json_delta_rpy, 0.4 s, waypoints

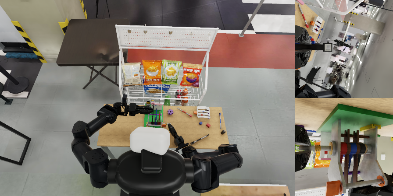R 389 -160 72, 90 44 0, -1 2 100, 11. L 450 -22 207, -5 -100 1, -95 5 32, 13. Camera -112 20 1347, 50 -1 -86, 0 -100 1

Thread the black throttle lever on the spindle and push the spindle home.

{"right": {"position": {"x": -0.1, "y": 3.6, "z": -0.1}, "rotation": {"roll": 0.4, "pitch": 0.2, "yaw": 0.3}, "grip": 0.00}, "left": {"rotation": {"roll": -0.1, "pitch": 0.0, "yaw": 0.0}, "grip": 0.00}}
